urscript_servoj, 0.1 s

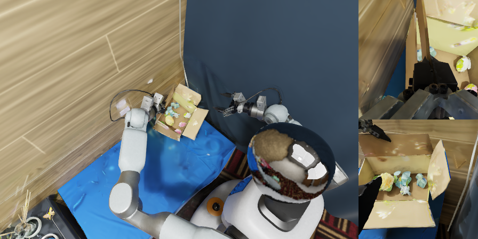R joints -95 61 71 134 39 -33 -24, 428 -333 297, 93 25 -25, 27 -96 3, 92. L joints -21 -73 54 -63 -59 27 33, 646 -173 231, 23 -77 -59, -97 -26 -4, 1. Camera 97 290 1234, 36 -37 -86, -72 -69 0
servoj([-1.6548, 1.0646, 1.2380, 2.3450, 0.6821, -0.5781, -0.4125]) # right
rq_move(0) # right
servoj([-0.3617, -1.2701, 0.9428, -1.0911, -1.0254, 0.4694, 0.5803]) # left
rq_move(253) # left

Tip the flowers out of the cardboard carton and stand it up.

servoj([-0.3423, -1.1414, 0.9338, -1.3500, -0.9846, 0.4425, 0.4568]) # left
rq_move(255) # left
